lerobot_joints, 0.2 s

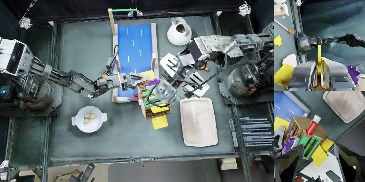R joints 14 2 -21 3 101 -26, -101 -109 328, -9 10 -99, -75 -66 0, 55. L joints -11 6 44 -29 -55 -64, -15 -22 207, 20 -98 -1, -12 -3 99, 6. Camera -316 27 970, 32 -1 -95, -6 -100 -1
{"right_j1.pos": 13.6, "right_j2.pos": 1.5, "right_j3.pos": -20.6, "right_j4.pos": 3.5, "right_j5.pos": 101.3, "right_j6.pos": -26.5, "right_grip.pos": 85, "left_j1.pos": -10.7, "left_j2.pos": 6.2, "left_j3.pos": 44.4, "left_j4.pos": -29.0, "left_j5.pos": -55.4, "left_j6.pos": -64.4, "left_grip.pos": 9}

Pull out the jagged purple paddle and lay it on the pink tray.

{"right_j1.pos": 17.0, "right_j2.pos": 5.2, "right_j3.pos": -25.4, "right_j4.pos": -2.8, "right_j5.pos": 105.0, "right_j6.pos": -34.2, "right_grip.pos": 91, "left_j1.pos": -10.9, "left_j2.pos": 6.3, "left_j3.pos": 44.2, "left_j4.pos": -28.5, "left_j5.pos": -55.4, "left_j6.pos": -64.1, "left_grip.pos": 0}
